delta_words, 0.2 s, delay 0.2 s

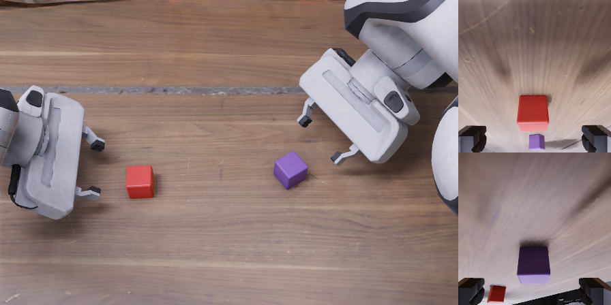R 154 728 522, -63 67 -40, 53 -1 -85, 78. L -215 727 463, 74 67 5, -6 0 100, 78. Camera 795, 0 83 56, 100 0 0

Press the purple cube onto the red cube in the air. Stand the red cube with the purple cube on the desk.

R left 13 down 10 near 6 tipaway 0 L right 13 down 11 away 4 tipaway 0
